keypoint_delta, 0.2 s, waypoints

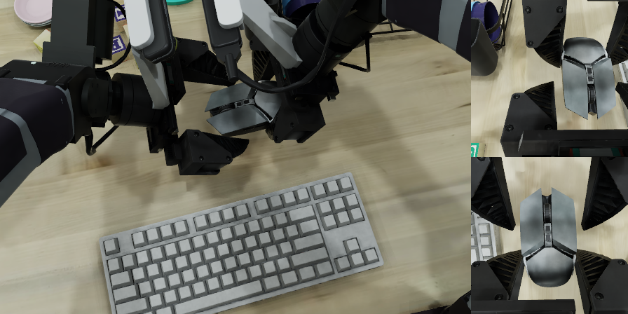R 35 546 274, -42 90 -10, -20 1 98, 60. L -3 542 263, 85 50 16, 20 -2 -98, 84. Camera 660, 0 94 34, 100 0 0

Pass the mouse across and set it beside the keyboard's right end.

R502498500491501541507500462 L500500500501500496499500504
